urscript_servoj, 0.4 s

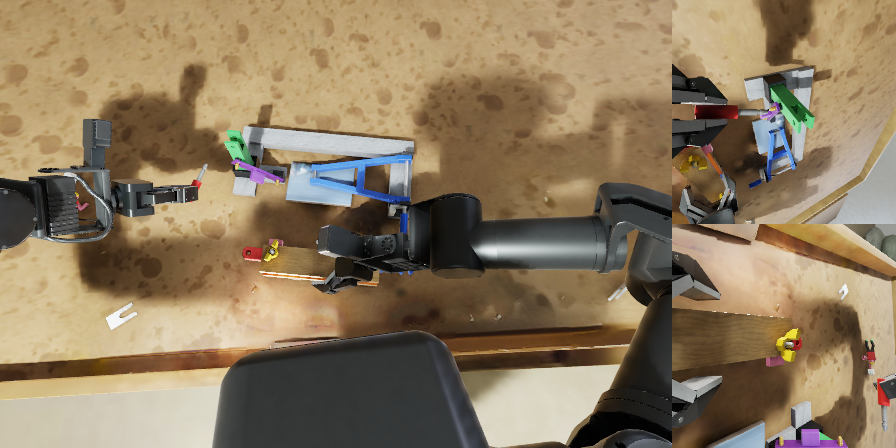R joints 114 -131 -77 -121 -59 27 -1, 320 12 58, 15 70 -70, 98 -21 0, 79. L joints -50 68 -57 -95 94 54 -19, 462 244 151, 26 -71 -65, -44 -69 57, 16. Camera 146 -2 848, 30 -4 -95, -11 -99 0
servoj([1.9855, -2.2861, -1.3445, -2.1165, -1.0321, 0.4791, -0.0241]) # right
rq_move(67) # right
servoj([-0.8806, 1.1917, -0.9920, -1.6524, 1.6437, 0.9345, -0.3274]) # left
rq_move(217) # left

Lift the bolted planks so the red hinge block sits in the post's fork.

servoj([1.9847, -2.2864, -1.3444, -2.1152, -1.0303, 0.4789, -0.0209]) # right
rq_move(158) # right
rq_move(255) # left
